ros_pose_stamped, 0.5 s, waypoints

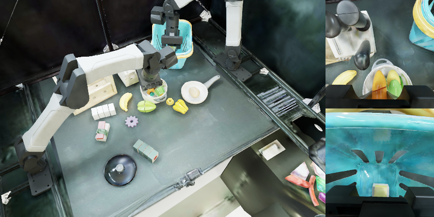R 228 -258 31, -25 21 -94, 57 82 3, 34. L 53 -39 61, 49 -11 -86, -19 -98 1, 30. Camera -477 229 781, 48 -30 -82, -53 -85 0
right_pose: {position: {x: 0.2283, y: -0.2579, z: 0.0307}, orientation: {x: -0.290, y: -0.943, z: -0.063, w: 0.155}}
right_gripper: {position: 0.0344}
left_pose: {position: {x: 0.0528, y: -0.0387, z: 0.0614}, orientation: {x: 0.961, y: -0.093, z: 0.259, w: 0.031}}
left_gripper: {position: 0.0302}

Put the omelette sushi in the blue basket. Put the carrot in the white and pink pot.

right_pose: {position: {x: 0.2256, y: -0.2603, z: 0.0227}, orientation: {x: -0.296, y: -0.939, z: -0.053, w: 0.166}}
right_gripper: {position: 0.0274}
left_pose: {position: {x: 0.0533, y: -0.0380, z: 0.0527}, orientation: {x: 0.960, y: -0.100, z: 0.259, w: 0.027}}
left_gripper: {position: 0.0233}
